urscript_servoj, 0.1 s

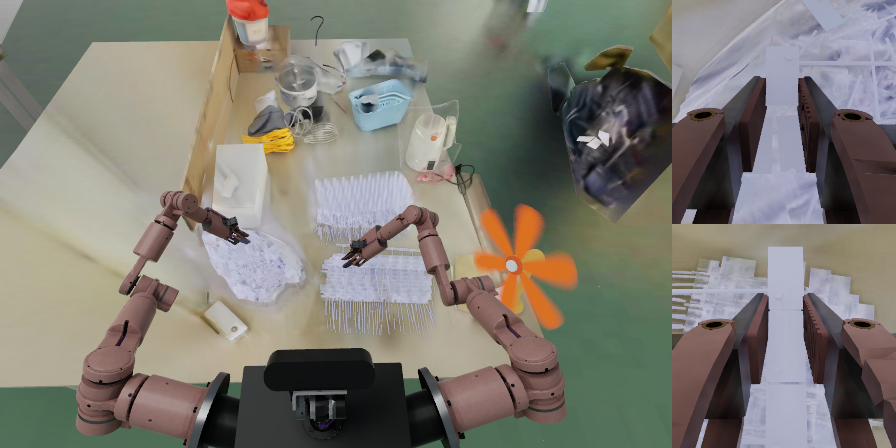R joints -41 89 99 -44 39 89 -86, 502 -73 102, -4 59 -81, 100 6 -1, 18. L joints -139 -74 109 -59 -56 81 49, 591 291 132, 14 -47 -87, -95 -30 1, 18. Camera -138 -23 1267, 57 -1 -82, -2 -100 0
servoj([-0.7076, 1.5573, 1.7295, -0.7622, 0.6792, 1.5580, -1.4937]) # right
rq_move(197) # right
servoj([-2.4294, -1.2917, 1.8965, -1.0282, -0.9830, 1.4183, 0.8570]) # left
rq_move(198) # left

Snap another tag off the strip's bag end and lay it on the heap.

rq_move(229) # right
rq_move(237) # left
